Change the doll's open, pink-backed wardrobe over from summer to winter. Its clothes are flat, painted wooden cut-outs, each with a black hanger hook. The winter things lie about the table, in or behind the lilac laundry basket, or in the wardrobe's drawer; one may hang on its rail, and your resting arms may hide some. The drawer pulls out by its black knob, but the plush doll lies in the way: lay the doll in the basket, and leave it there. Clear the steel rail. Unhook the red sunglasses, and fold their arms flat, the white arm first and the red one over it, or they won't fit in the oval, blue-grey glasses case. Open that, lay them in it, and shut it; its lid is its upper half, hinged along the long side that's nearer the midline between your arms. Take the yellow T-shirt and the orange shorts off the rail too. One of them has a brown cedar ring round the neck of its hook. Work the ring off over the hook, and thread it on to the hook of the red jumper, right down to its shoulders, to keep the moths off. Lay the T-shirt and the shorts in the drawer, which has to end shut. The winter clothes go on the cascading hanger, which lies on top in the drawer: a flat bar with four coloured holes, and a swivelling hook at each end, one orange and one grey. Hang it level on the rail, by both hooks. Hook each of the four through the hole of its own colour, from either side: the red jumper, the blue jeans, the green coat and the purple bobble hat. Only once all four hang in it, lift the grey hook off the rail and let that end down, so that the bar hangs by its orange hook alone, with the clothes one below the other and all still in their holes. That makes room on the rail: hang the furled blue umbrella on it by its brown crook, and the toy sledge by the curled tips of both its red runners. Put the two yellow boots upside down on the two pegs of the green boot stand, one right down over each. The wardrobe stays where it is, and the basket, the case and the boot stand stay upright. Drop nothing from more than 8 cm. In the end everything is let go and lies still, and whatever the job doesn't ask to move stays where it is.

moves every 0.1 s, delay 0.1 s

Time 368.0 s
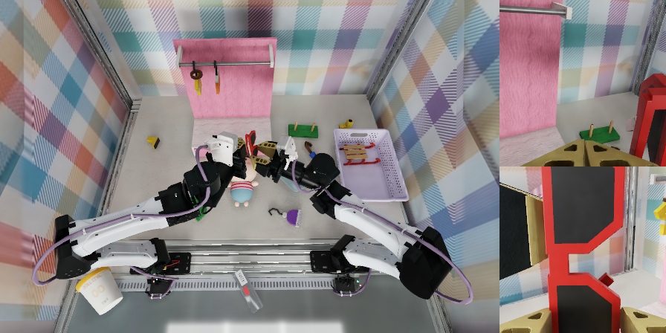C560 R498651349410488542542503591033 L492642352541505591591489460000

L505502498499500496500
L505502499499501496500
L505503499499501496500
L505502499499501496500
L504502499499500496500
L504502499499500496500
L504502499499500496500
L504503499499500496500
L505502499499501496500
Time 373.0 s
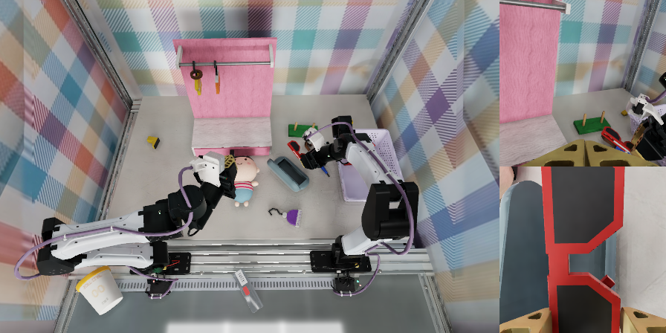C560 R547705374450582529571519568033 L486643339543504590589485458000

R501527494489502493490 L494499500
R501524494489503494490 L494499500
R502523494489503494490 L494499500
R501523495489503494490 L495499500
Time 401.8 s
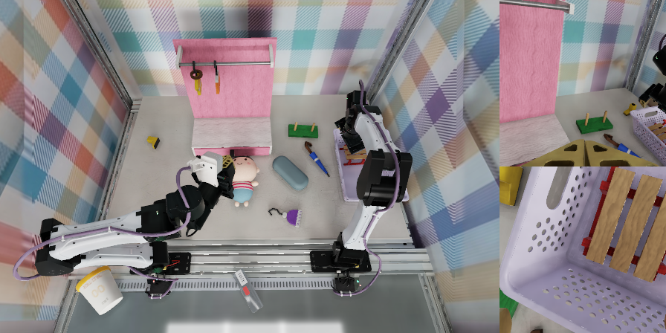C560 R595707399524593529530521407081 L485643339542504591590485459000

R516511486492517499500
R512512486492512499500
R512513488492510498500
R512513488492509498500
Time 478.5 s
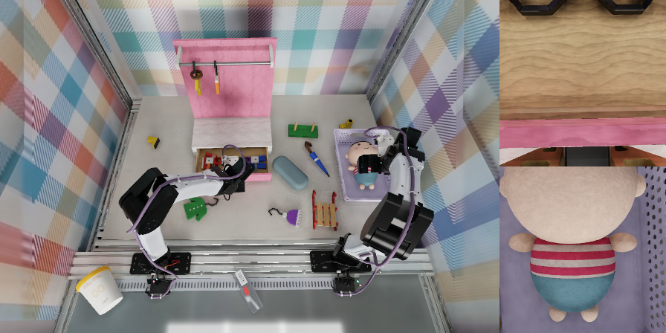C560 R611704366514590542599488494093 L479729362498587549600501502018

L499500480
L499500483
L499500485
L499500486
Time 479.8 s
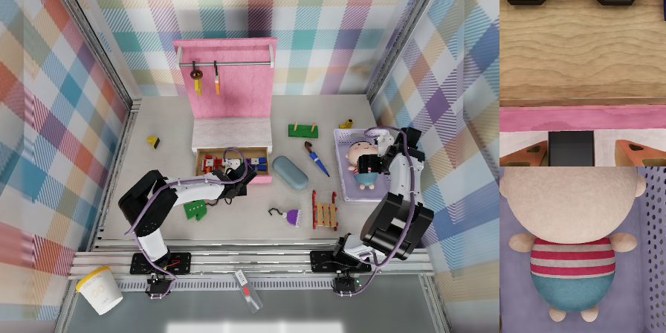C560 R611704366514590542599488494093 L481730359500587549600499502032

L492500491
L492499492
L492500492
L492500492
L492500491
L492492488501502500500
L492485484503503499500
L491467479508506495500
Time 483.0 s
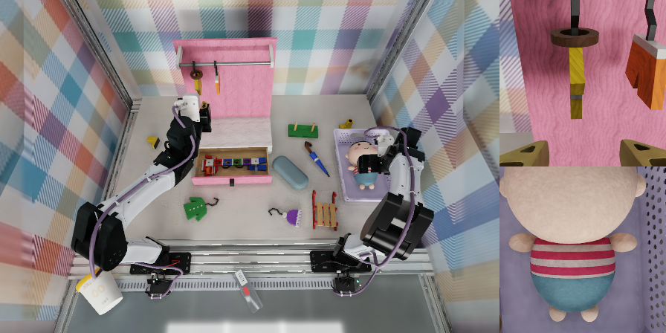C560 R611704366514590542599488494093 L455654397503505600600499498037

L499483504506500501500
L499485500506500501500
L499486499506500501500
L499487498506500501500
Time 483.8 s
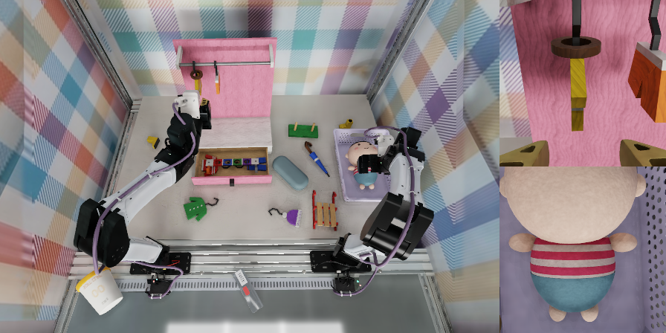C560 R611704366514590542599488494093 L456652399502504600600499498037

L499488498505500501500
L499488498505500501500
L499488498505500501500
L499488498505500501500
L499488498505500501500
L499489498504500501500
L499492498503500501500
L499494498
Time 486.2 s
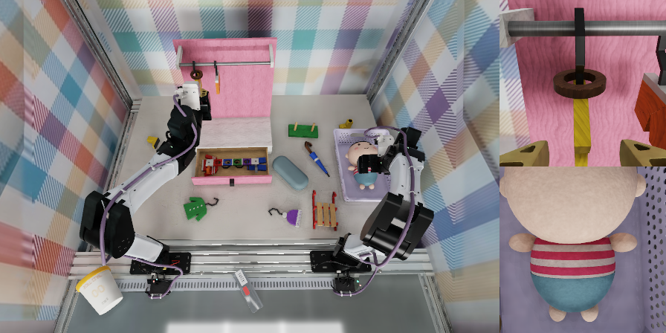C560 R611704366514590542599488494093 L455648405500499600600500500037

L500506512
L499505511
L500504512
L501506513498499500500
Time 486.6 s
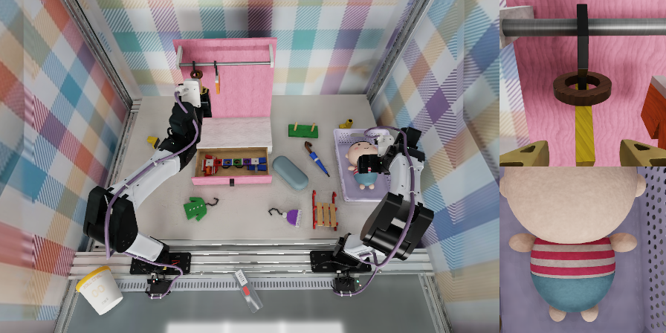C560 R611704366514590542599488494093 L455648408498499600600500502037

L502506513
L501507514
L500509511
L501510508
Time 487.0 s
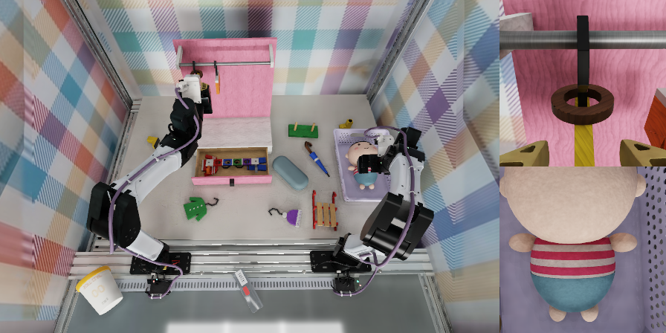C560 R611704366514590542599488494093 L455647410498499600600500502037

L502511505
L502510505
L502510505
L502510505
L502510505
L502510504
L502510504
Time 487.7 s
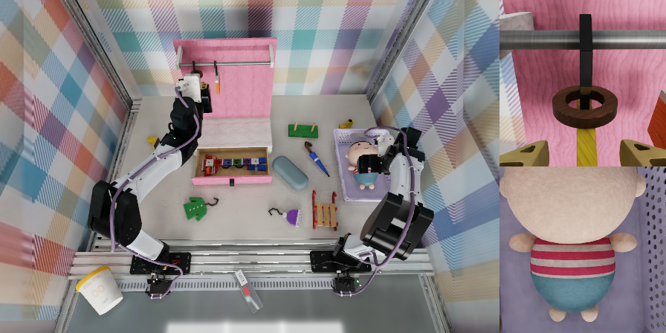C560 R611704366514590542599488494093 L455647411498499600600500502037

L501507502
L500505501
L500505501
L500505501
L500505501
L500505501
L500505501
L500505501
L500505501
L500504501
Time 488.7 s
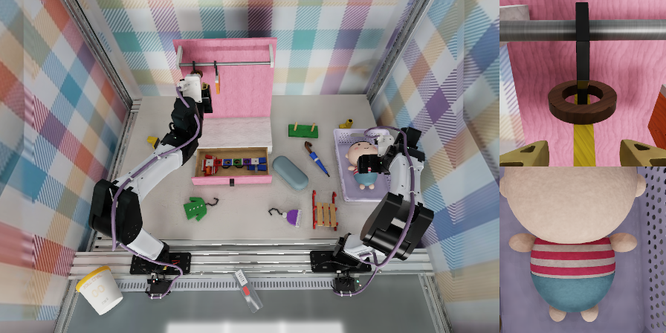C560 R611704366514590542599488494093 L455649412498500600600501502037

L500503500
hold
hold
hold
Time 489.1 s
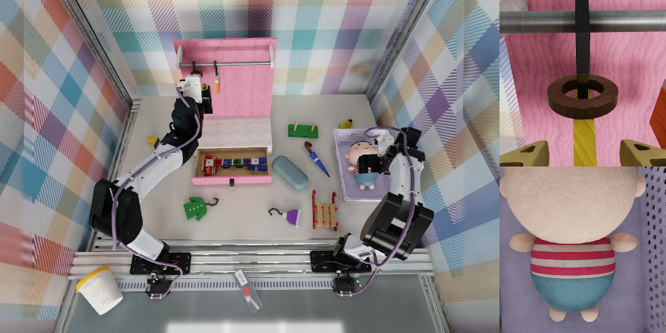C560 R611704366514590542599488494093 L455649412498501600600501502037

L501500500500499500463
L501500500500499500463
L500500500500499500485
L500500500500499500492
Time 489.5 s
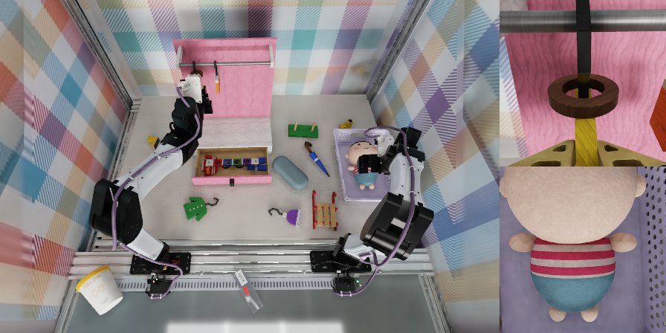C560 R611704366514590542599488494093 L455649412498501600600501502010

L500500500500499500492
L500500500500499500492
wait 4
L497497500
L494493500
L488494499
L484494499
L480495498
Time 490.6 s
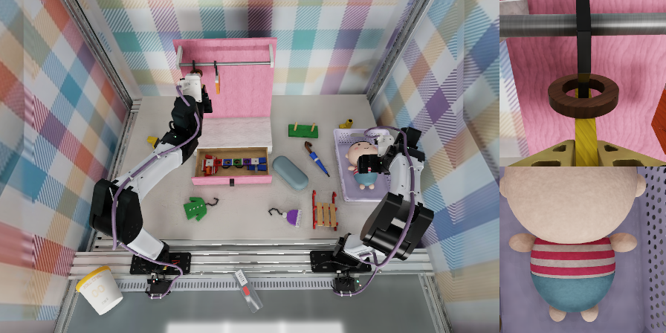C560 R611704366514590542599488494093 L454649413498501600600501502010

L480496497
L484497496
L487500494
L486501494
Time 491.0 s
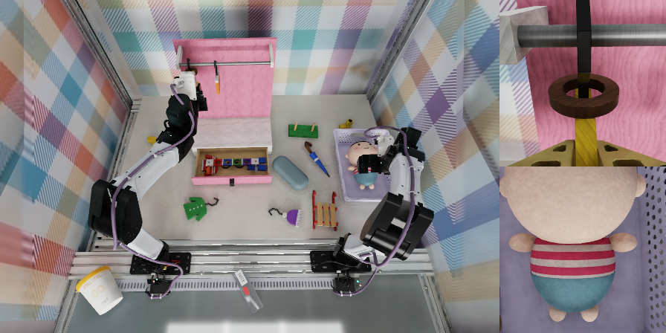C560 R611704366514590542599488494093 L451648414497501600600501503010

L484502494
L482503493
L482504493
L484503493
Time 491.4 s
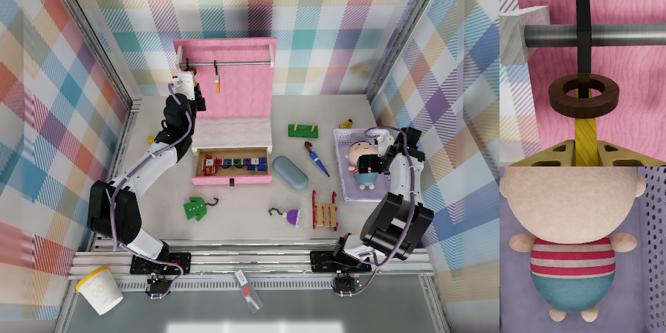C560 R611704366514590542599488494093 L450648414499501600600501501010

L487503494
L488503494
L488503494
L488503494
L488503494
L488503494
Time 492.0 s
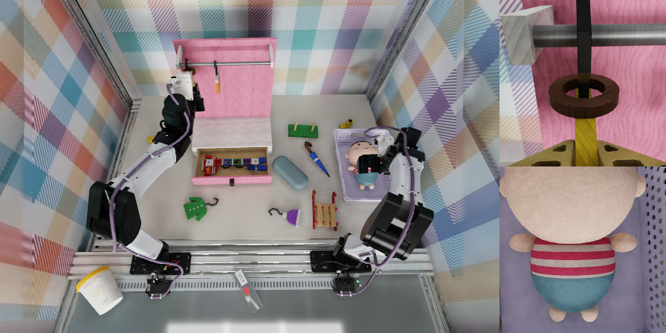C560 R611704366514590542599488494093 L449648413499501600600501501010

L491503495
L498502495
L502501497
L503500498
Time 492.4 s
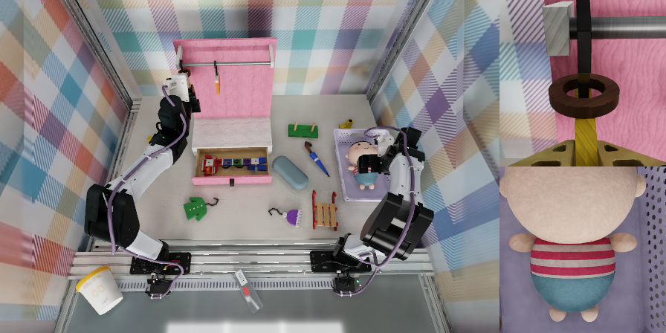C560 R611704366514590542599488494093 L445649413497501600600501503010

L503500498
L503500498
L502500498
L503500498
L503500498
L502500498
L502500498
L502500498
L502500498
L502500498
L502500498
L502500499
L502499499
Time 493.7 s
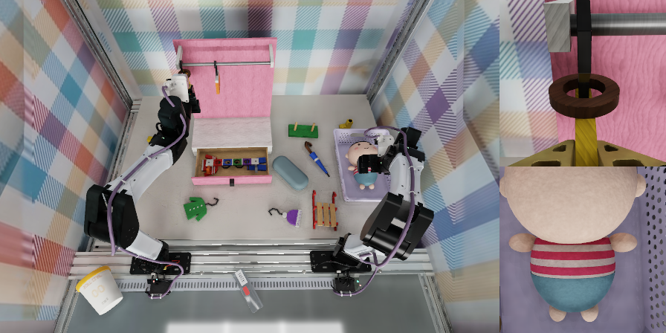C560 R611704366514590542599488494093 L445649412497502600600501503010

L502499499
L502499499501501500514
L502499499501501500510
L502498500501501500508
L502495500
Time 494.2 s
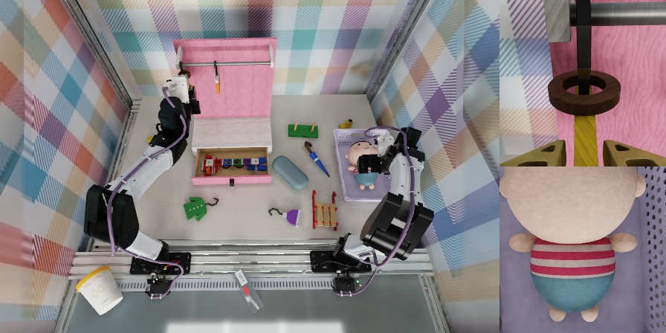C560 R611704366514590542599488494093 L445650412497502600600502503019

L502494500
L502494500
L502494498
L502494495
L503494483502502499500
L503494470503503499500
L508499463500508503500
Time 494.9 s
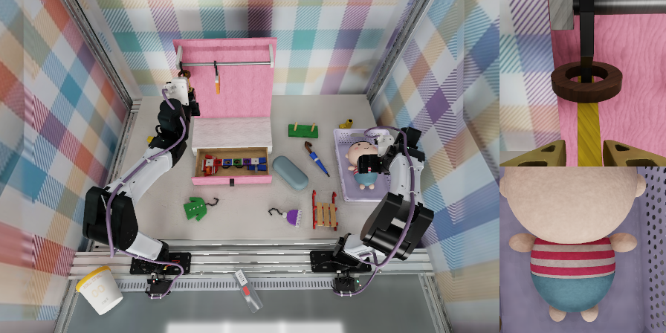C560 R611704366514590542599488494093 L444651410497503600600502503019

L513503462498513506500
L521513473493517511500
L526525483489520516500
L529534490486522519500
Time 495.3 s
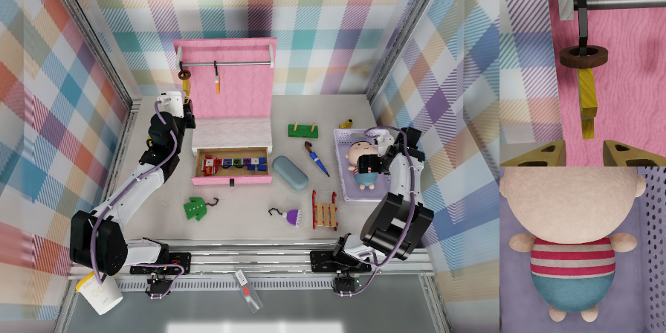C560 R611704366514590542599488494093 L445651399505504600600505495019

L528539491485522521500
L528539489485523521534
L525536489485523521534
L523535489486522520518
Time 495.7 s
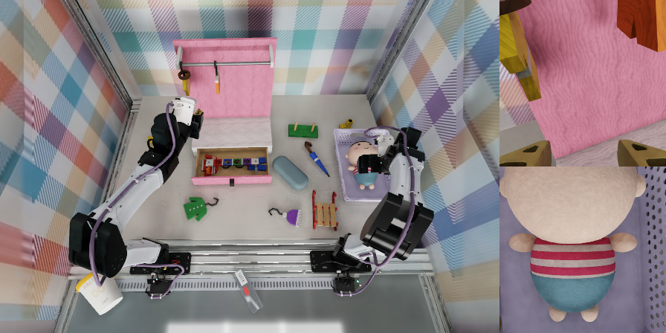C560 R611704366514590542599488494093 L453663395524523594593521471052

L522531490486522520500
L523528492487522519500
L523527494487523519500
L522531495487523519500
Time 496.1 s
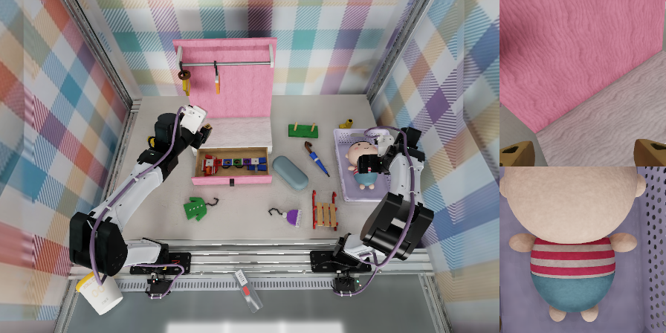C560 R611704366514590542599488494093 L457671392534539585583529453052

L522534494486523519500
L521535494485523519500
L521534493485523518500
L522534492485523518500
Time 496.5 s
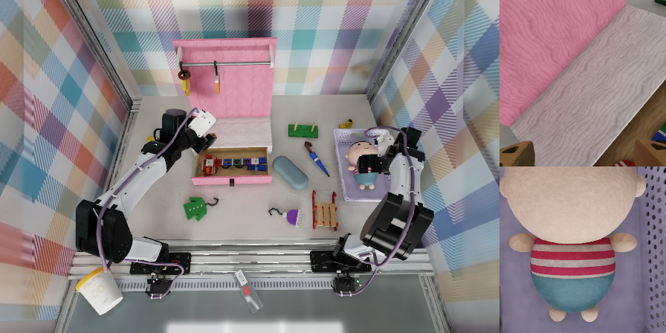C560 R611704366514590542599488494093 L461681390540557572568534435052

L521536491485523517500
L522537490484524517500
L522538489483524517500
L522538488483524517500
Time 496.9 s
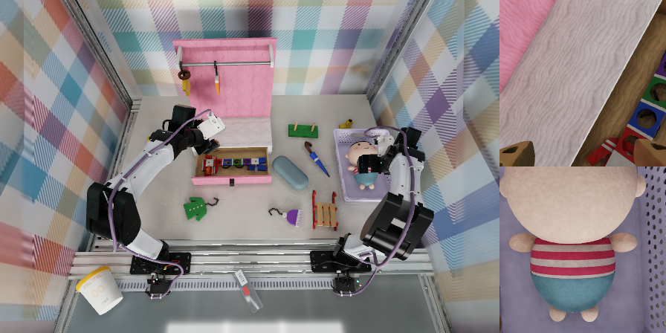C560 R611704366514590542599488494093 L465692389540575553547533418052

L520538487483524517500
L520540486482524517500
L518540486482522516500
L513532486485518512500
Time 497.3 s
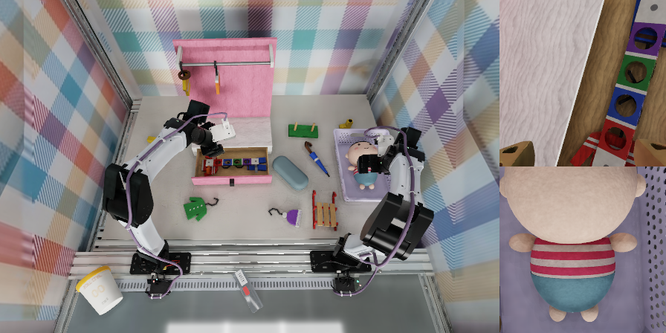C560 R611704366514590542599488494093 L470702389536587534526526407052

L509529487487513509500
L507525489490510507500
L509523493491508506500
L510523493492507505500
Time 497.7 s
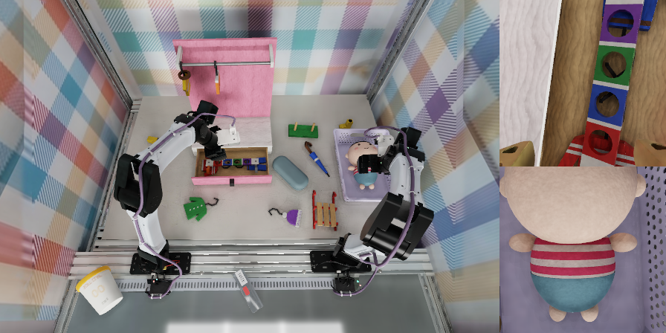C560 R611704366514590542599488494093 L472708387533591524517519403052

L509521494492507505500
L507518494493506504500
L506517495493506504500
L506517495493506504500
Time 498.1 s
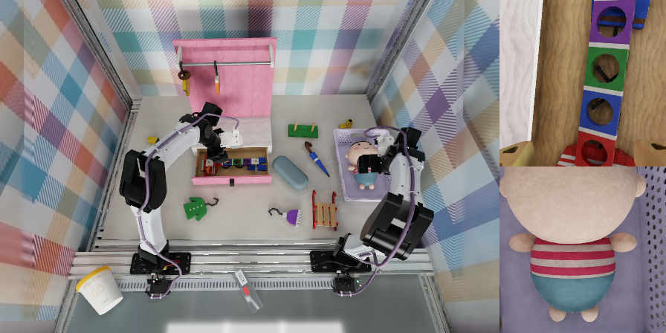C560 R611704366514590542599488494093 L473712387532593520514516402052

L507518495493506504500
L507516494494505504500
L506513493494505503500
L505510494495504503500
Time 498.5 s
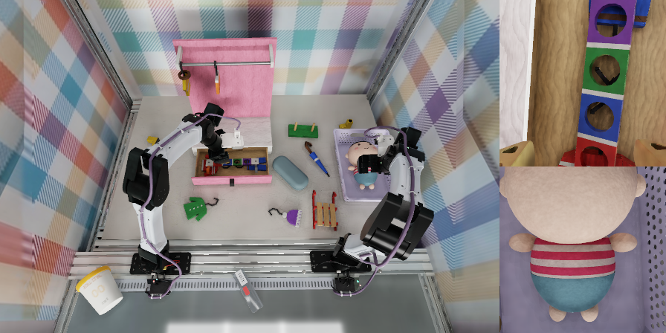C560 R611704366514590542599488494093 L473714387531593518513515402052

L505510495495504503500
L504510495495504503500
L504510494495504503500
L504510494495504503500
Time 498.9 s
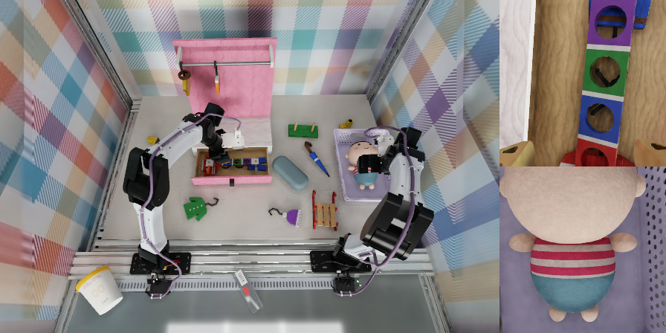C560 R611704366514590542599488494093 L474714387531593518513515402052

L504510494495504503500
L504510494495504503500
L504510494495504503500
L504510494495504503500
L503509494496504502500
L501506495497503502500
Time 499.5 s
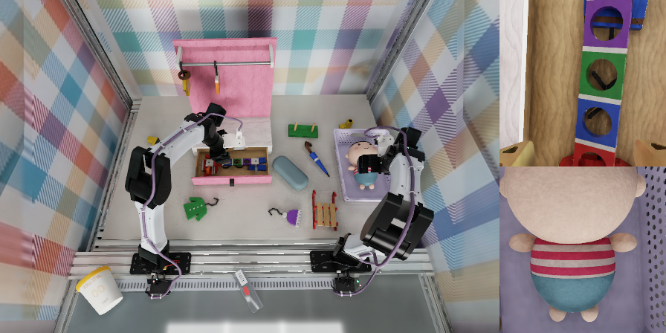C560 R611704366514590542599488494093 L475716386530594515510512401052

L500502497
hold
hold
hold
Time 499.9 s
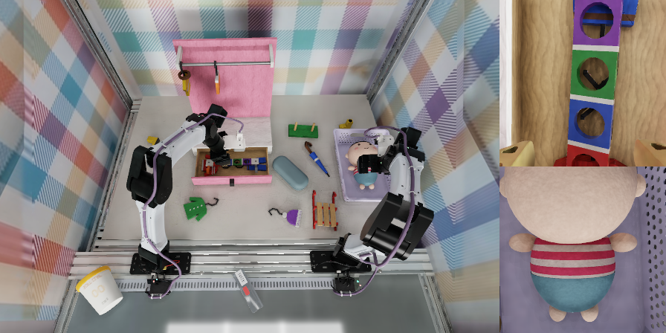C560 R611704366514590542599488494093 L475716386529595514509511401052

L501508500495499494500
L501514499489499488500
L502519498485498483500
L501520498483498480500
L502510498488498484500
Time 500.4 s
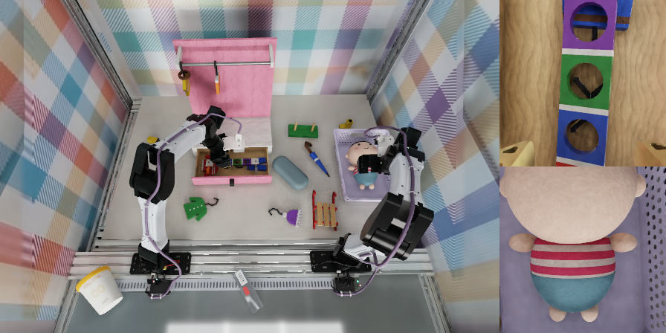C560 R611704366514590542599488494093 L475722385536593505510501401052

L505500498493500488500
L509498497497501492500
L510502498497501494500
L510507497496502495500
